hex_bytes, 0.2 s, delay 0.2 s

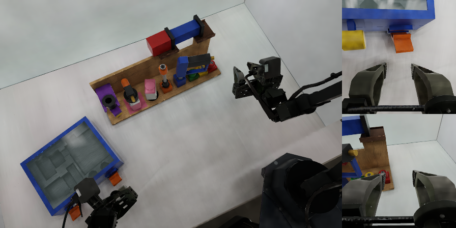R 229 622 398, -26 35 90, 96 3 27, 43. L -166 721 10, -1 89 46, 79 -27 55, 42. Camera 763, -1 94 35, 100 1 0

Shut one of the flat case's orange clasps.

8008008008008008005D480382C8227D78318015FC
